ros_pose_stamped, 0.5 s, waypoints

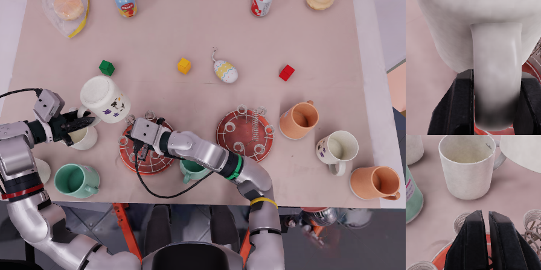R 321 162 171, 27 88 -39, 96 -29 1, 4. L 357 255 213, 47 -69 -55, -69 -68 26, 19. Camera 137 -5 853, 26 -3 -97, -2 -100 2
right_pose: {position: {x: 0.3209, y: 0.1621, z: 0.1714}, orientation: {x: -0.667, y: -0.500, z: -0.446, w: 0.325}}
right_gripper: {position: 0.0043}
left_pose: {position: {x: 0.3569, y: 0.2551, z: 0.2128}, orientation: {x: 0.834, y: -0.283, z: 0.380, w: 0.284}}
left_gripper: {position: 0.0193}

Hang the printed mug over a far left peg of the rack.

right_pose: {position: {x: 0.3236, y: 0.1560, z: 0.1601}, orientation: {x: -0.684, y: -0.498, z: -0.428, w: 0.317}}
right_gripper: {position: 0.0039}
left_pose: {position: {x: 0.3581, y: 0.2570, z: 0.1976}, orientation: {x: 0.832, y: -0.275, z: 0.379, w: 0.297}}
left_gripper: {position: 0.0000}
